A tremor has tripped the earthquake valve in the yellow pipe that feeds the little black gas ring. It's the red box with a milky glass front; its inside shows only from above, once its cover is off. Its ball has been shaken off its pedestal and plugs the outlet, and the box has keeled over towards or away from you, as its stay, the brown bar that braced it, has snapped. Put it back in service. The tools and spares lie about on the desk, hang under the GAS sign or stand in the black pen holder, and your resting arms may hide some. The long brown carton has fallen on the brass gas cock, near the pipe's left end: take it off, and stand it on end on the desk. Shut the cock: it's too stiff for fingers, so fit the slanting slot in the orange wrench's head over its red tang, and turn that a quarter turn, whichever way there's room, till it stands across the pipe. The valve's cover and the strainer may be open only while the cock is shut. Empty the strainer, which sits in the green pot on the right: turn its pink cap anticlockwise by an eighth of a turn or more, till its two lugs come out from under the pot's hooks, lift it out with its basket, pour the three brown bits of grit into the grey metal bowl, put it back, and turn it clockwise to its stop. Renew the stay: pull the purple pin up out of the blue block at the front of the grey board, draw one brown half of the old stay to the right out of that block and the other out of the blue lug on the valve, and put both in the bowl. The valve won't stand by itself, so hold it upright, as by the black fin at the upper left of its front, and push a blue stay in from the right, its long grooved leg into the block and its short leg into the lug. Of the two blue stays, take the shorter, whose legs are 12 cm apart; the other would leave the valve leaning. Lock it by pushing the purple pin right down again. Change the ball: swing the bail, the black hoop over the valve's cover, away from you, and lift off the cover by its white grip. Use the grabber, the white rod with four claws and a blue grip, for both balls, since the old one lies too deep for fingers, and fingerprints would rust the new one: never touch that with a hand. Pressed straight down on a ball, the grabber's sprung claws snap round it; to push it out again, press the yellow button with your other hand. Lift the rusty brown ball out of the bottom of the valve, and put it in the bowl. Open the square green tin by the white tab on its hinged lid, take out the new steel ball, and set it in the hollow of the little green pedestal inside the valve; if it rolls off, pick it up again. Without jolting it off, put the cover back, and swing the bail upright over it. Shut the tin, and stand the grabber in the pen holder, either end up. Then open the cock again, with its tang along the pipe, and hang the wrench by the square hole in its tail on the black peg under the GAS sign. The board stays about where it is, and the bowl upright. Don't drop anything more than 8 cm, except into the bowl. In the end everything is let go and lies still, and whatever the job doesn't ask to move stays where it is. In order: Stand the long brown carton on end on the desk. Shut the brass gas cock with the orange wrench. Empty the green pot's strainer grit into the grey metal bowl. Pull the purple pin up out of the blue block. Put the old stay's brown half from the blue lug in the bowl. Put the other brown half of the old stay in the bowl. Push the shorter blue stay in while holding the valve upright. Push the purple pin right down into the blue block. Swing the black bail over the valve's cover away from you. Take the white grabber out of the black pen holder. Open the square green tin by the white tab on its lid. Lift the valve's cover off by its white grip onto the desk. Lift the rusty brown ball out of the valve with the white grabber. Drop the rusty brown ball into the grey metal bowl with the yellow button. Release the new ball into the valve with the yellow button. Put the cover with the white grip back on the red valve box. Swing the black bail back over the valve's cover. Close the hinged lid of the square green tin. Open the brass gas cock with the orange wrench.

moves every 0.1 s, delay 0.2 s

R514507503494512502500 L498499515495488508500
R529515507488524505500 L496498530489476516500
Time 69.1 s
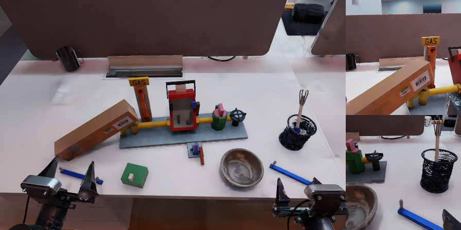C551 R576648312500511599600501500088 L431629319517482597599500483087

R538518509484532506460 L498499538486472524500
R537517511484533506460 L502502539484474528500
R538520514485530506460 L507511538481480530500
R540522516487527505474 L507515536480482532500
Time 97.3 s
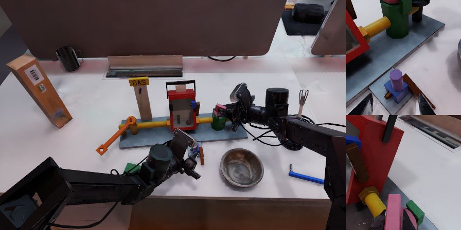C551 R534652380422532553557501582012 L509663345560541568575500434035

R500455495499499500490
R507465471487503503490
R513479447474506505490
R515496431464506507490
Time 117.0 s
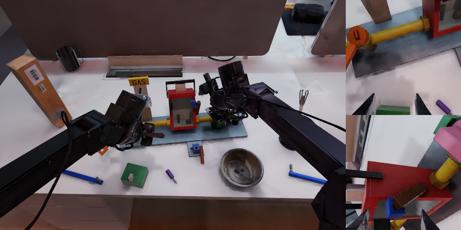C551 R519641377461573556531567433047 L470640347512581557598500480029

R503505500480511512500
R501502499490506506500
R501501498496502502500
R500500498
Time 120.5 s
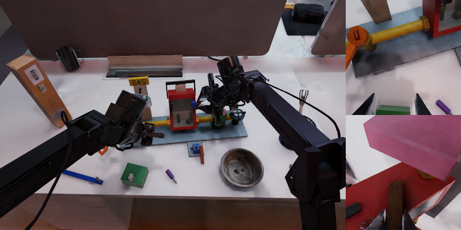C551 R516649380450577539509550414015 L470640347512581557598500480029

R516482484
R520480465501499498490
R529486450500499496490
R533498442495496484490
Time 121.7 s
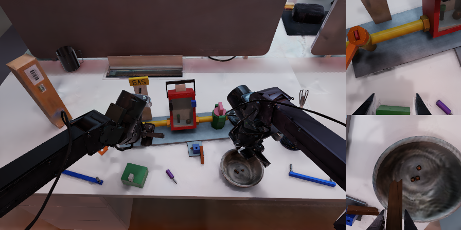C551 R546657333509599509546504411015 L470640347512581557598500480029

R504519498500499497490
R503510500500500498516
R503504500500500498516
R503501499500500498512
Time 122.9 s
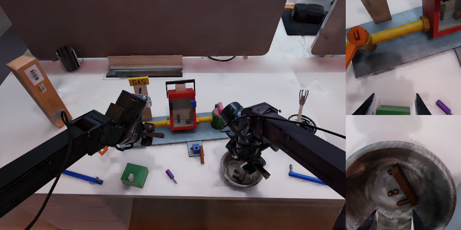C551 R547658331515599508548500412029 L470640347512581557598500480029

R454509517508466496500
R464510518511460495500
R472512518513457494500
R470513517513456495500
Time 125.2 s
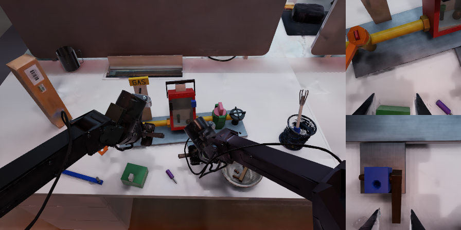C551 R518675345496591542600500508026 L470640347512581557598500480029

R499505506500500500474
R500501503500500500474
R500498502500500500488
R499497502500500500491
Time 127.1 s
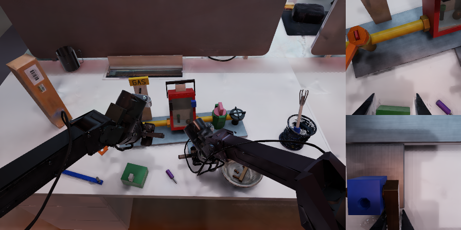C551 R518679346496592540600500509010 L470640347512581557598500480029

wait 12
R501499497493500498491
R503499493485500497491
R502499492481500497491
R502497493480500497491
R506498497486500498491
R510499500492499500491
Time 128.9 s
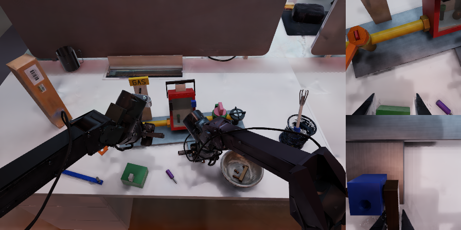C551 R518677345499598522600500509010 L470640347512581557598500480029

R517500502496500499491
R526500503
R529500503500502496491
R526500502500503496491
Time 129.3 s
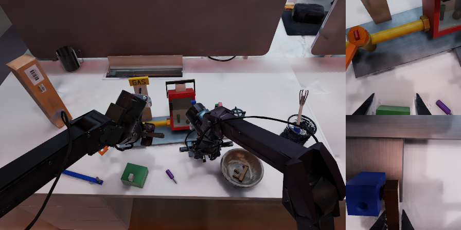C551 R519677345495599515599503511010 L470640347512581557598500480029

R517500502500503497491
R511500500500502497491
R511488496499501495491
R510477489497500494491
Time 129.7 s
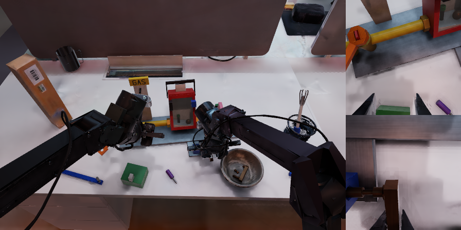C551 R526677347497599516599502510010 L470640347512581557598500480029

R513462479493492486491
R518453476492485477491
R534467469493481472491
R550488460493480470491
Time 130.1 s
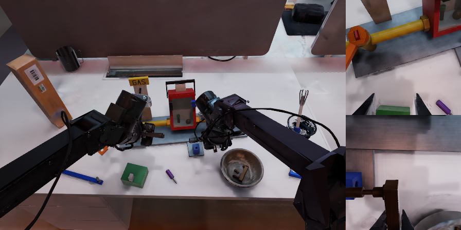C551 R528660349507597523598489517010 L470640347512581557598500480029

R558511457492484473491
R555520460494487478491
R539531469494492486491
R526536478494495491491
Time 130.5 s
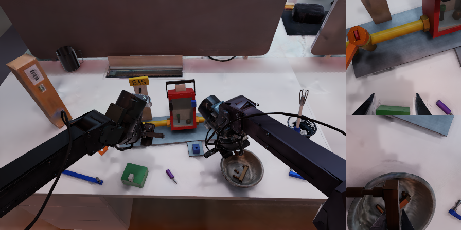C551 R545659337530592524585462538010 L470640347512581557598500480029

R513532484494498495491
R509524485493500496491
R507514487494500496521
R507510486493500496521
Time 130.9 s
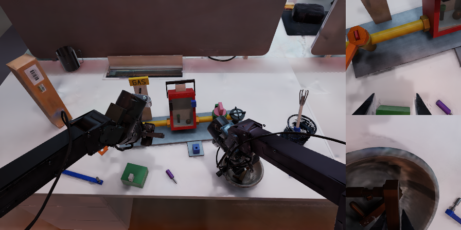C551 R549668334534591525581459541010 L470640347512581557598500480029

R507507486493500496515
R507507485493500496500
R507507485492500496500
R507507485492500496500
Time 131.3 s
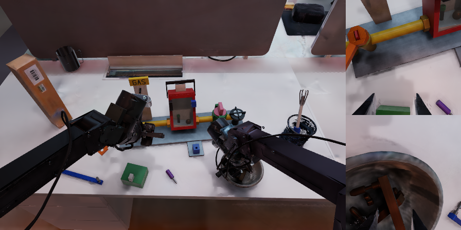C551 R549669334533591526581458541029 L470640347512581557598500480029

R506505488494500496500
R507483490497507499500
R510463491500513500500
R517466494506528504500
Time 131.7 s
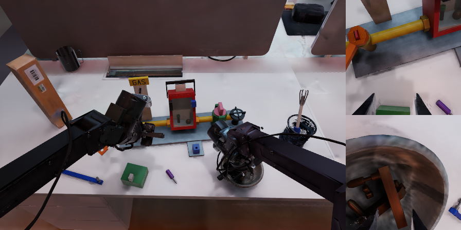C551 R551669330537591520581458542029 L470640347512581557598500480029

R523480496510540506500
R526493495511545506500
R525496496512546507500
R524497496512545506500
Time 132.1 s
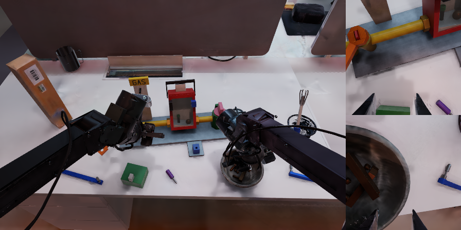C551 R559660329540591514591460500029 L470640347512581557598500480029

R524497496512545506500
R524498496513545505500
R524498496513546504500
R524500496513546503500
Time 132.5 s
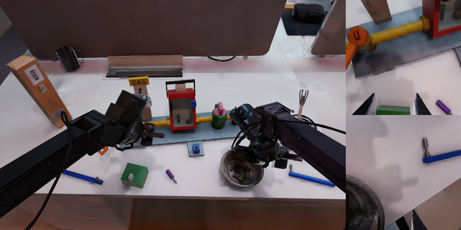C551 R569659328541591506577469444029 L470640347512581557598500480029

R523501496513545503500
R523503496513545502500
R524504496512545502500
R526507496511544501500
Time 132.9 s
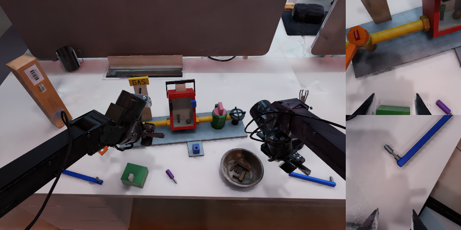C551 R578659327540592499533484407029 L470640347512581557598500480029

R528509496511544501500
R541516496509534500500
R552523496507525499500
R547523496503513499500
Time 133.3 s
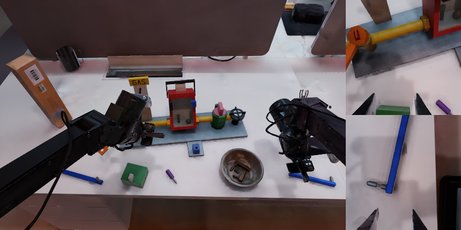C551 R590663325537592491482498402029 L470640347512581557598500480029

R536519496501505500500
R518511497
R506504499
hold
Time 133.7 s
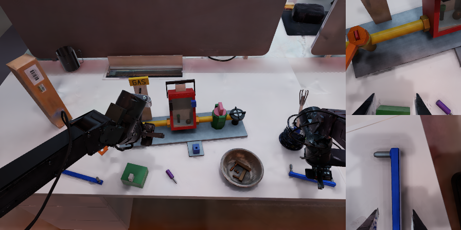C551 R604670323537592489469501405029 L470640347512581557598500480029

hold
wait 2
R499508500 L512500518498494500500
R499514502 L525501537497487500500
R499519502 L535504550497482500500
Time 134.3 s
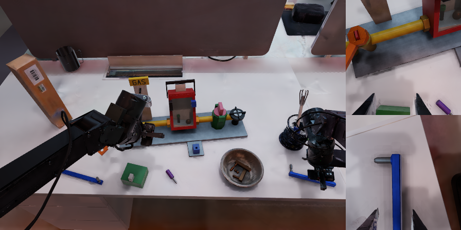C551 R605671323537592488469500405029 L472638350511581557598500482029

R499521502 L538504553497481501500
R499517501 L532501546499485500500
R499513500 L524501535499489500500
R500507500500500500471 L510501517499493500500
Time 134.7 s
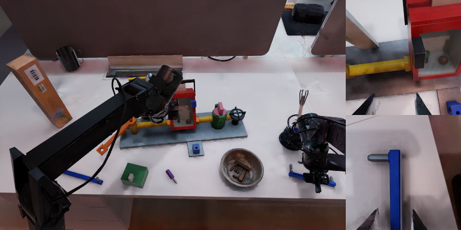C551 R605678323537592488470500405029 L487639368501582557600499499029

R500503500500500500471 L500503503499496501500
R500503501501500500485 L497502498
R500503501501500501491 L498501500
R500502501501500501491 L498502500
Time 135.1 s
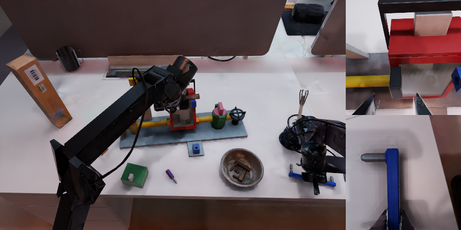C551 R605679322537592487470499405010 L492639375498582557600498507029

R499503501501501501491 L498501500
R499503501 L499502500
R499503501 L499502499
R496482501501499501491
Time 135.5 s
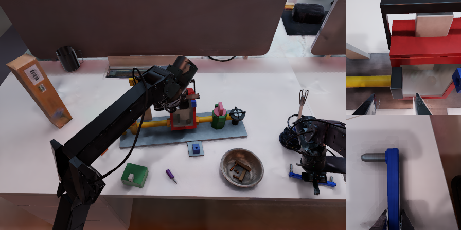C551 R605679322537592488470499404010 L492639375497582557600498507029

R494462502502497502491
R474454512510486502491
R456459522517475502491
R443467526520469503491
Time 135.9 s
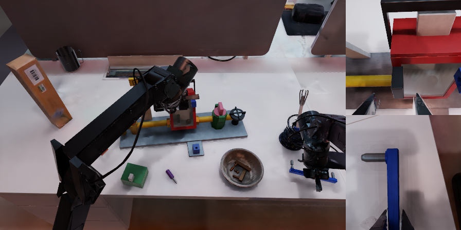C551 R602669325537593496476505403010 L491639375497582557600499508029

R444469529522468503491
R444468529523468502491
R443466529524468501491
R442465529525468500491
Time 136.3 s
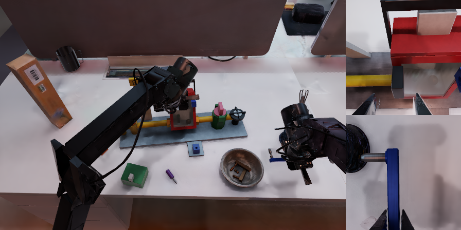C551 R582659334529591529512527404010 L491640375497582557600499508029

R442464529526468499491
R441462530528468499491
R440460529529469499491
R440459528530470499491
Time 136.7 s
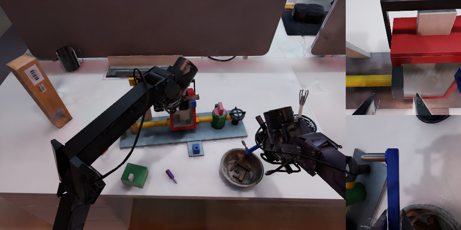C551 R558648345506575566551554434010 L491640375497582557600499508029

R440458526531471499491
R453466521525477499491
R465475515519483499491
R482484509511492500491
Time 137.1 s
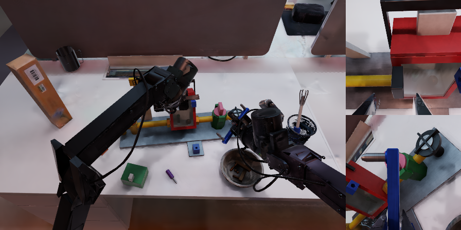C551 R537637354480550584570568476010 L491640375497582557600499508029

R491488505506496501491
R497490503504499501491
R497491503503499501491
R498490503503499502491
